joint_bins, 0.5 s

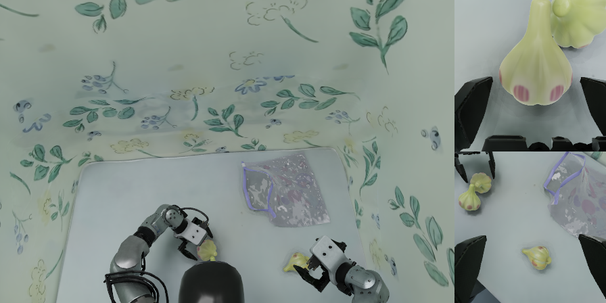R joints 44 -70 -100 -41 76 68 59, 160 -215 263, 53 47 -71, 66 -75 0, 82. L joints -77 46 -88 35 -36 -25 -76, 238 62 36, -43 -53 -73, -80 60 3, 78. Camera 17 -23 1070, 48 -1 -88, -4 -100 -2

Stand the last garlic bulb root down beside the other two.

128 128 128 128 128 128 128 255 127 212 139 83 96 137 119 245
